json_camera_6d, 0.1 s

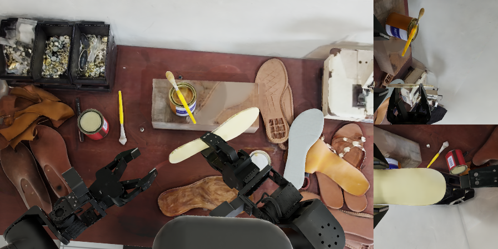R 48 46 918, -67 -56 48, -5 -61 -79, 50. L -96 88 912, 78 -58 25, 61 61 -50, 65. Camera 1114, 0 -24 -97
{"right": {"position": [0.048, 0.046, 0.918], "rotation": [-0.737, 0.556, -0.384, -0.048, -0.610, -0.791], "gripper": 0.050}, "left": {"position": [-0.096, 0.088, 0.912], "rotation": [-0.139, -0.544, -0.828, 0.615, 0.608, -0.502], "gripper": 0.065}}

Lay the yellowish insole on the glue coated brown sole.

{"right": {"position": [0.045, 0.064, 0.932], "rotation": [-0.772, 0.478, -0.418, -0.061, -0.712, -0.700], "gripper": 0.009}, "left": {"position": [-0.146, 0.074, 0.939], "rotation": [-0.029, -0.640, -0.768, 0.757, 0.488, -0.435], "gripper": 0.066}}
